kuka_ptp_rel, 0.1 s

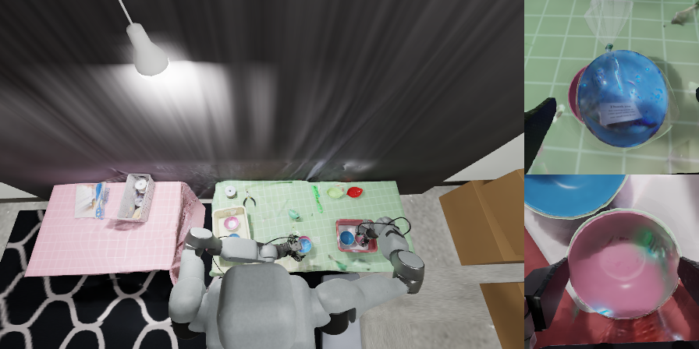R joints -29 25 -49 51 18 -4 -43, 307 -596 31, 0 1 -100, 88 -47 -1, 80. L joints 18 -80 84 -82 -55 13 -18, 266 -236 84, 20 -66 -72, -97 -26 -3, 100. Camera 64 -20 1560, 41 0 -91, -3 -100 -1

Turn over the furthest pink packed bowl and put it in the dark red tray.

R: PTP_REL {A1 0.10, A2 -0.68, A3 0.07, A4 0.98, A5 0.01, A6 -0.45, A7 -0.20}
R: GRIP(100.2)
L: PTP_REL {A1 0.61, A2 -1.05, A3 -0.24, A4 1.76, A5 0.29, A6 -0.27, A7 0.54}
L: GRIP(100.4)
